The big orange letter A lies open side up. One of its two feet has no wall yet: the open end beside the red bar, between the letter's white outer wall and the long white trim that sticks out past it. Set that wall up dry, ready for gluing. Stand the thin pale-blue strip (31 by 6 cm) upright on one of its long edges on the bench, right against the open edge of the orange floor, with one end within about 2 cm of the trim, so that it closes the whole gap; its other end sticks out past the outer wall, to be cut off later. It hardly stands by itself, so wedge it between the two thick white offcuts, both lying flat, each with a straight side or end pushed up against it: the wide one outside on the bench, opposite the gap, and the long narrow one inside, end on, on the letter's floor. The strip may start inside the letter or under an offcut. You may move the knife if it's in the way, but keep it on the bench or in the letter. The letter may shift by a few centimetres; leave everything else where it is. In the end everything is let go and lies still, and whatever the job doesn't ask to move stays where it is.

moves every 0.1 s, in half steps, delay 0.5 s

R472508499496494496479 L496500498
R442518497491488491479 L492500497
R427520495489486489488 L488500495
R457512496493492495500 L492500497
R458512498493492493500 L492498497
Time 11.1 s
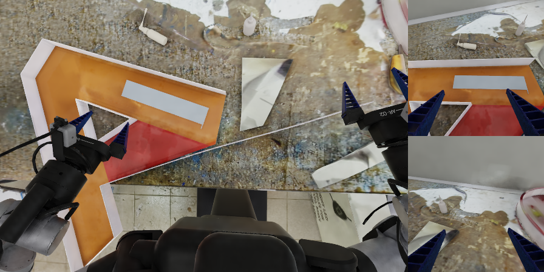C583 R577638291475528593596497526104e613660185 L421640269524558578596501470103e379611157

R442518497491488491500 L490498497
R429518494491486489500 L488500497
R457512496493492495500 L494500497
R457512496493490493500 L494500497e496514500
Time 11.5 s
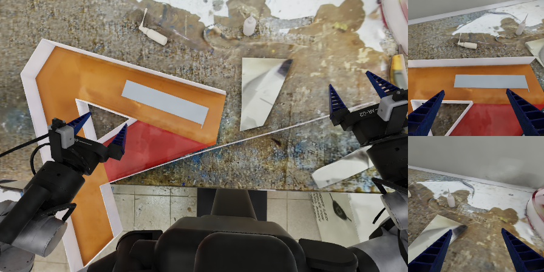C583 R567641290471535589594494533083e614656189 L420640269524558578595501470103e379612156

R441518495489488491500 L490498497e498516498
R431520496489486491500 L488498497
R460512498493492495500 L492498497
R460512498493492493500 L492500497
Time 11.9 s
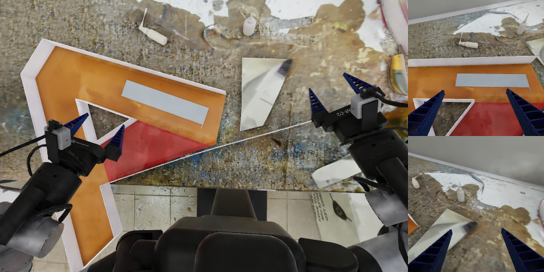C583 R556645289467542585591491540083e615650195 L418640268524558578595501470103e380613155

R442518497491490491500 L490500497
R431520496489488491500 L488500495
R458510498493492495500 L494498497
R458510498493490495500 L494498499
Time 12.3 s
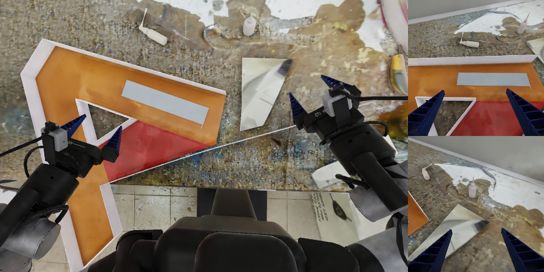C583 R544648288462549579587489548083e615643204 L416640267524558578595501470103e380615154

R442518497491488491500 L490498497
R429520496489486491500 L488500495
R458510498493492495500 L492500497
R460510498493492495500 L494500499
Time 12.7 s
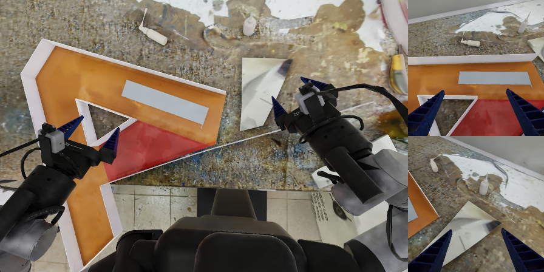C583 R534651288460556573583488555083e611639214 L414640266524558578595501470103e380616153

R442518497491490491500 L490500497
R429520496489486491500 L488500495
R458510498493492495500 L492498497
R460512498493492495500 L494498497
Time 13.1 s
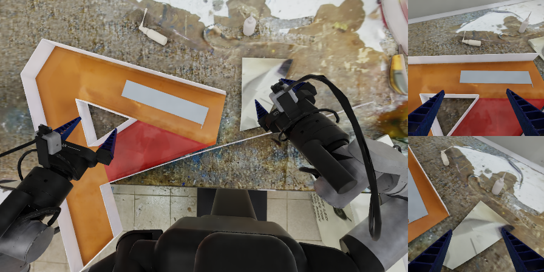C583 R523655287458562566578487562083e604638224 L413640265524558578595501470103e380617152

R443518495491490491500 L492498497
R431520496489488489500e441478539 L488500497
R460510500493492495500e470476521 L492500497
R460512500493492495500 L492500497
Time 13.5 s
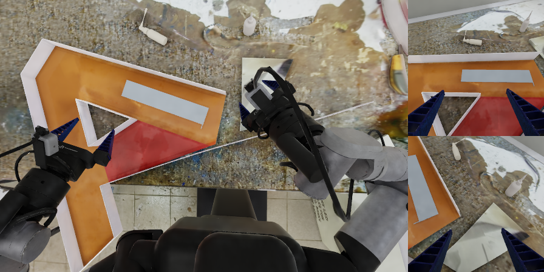C583 R512658286457568559572487568083e594637234 L411640265524558578595501470103e381618151

R444518497491488491500 L490498497
R431520494489486491500 L488498495
R462512497493494495500 L494500497
R460512498493494493500 L494500499
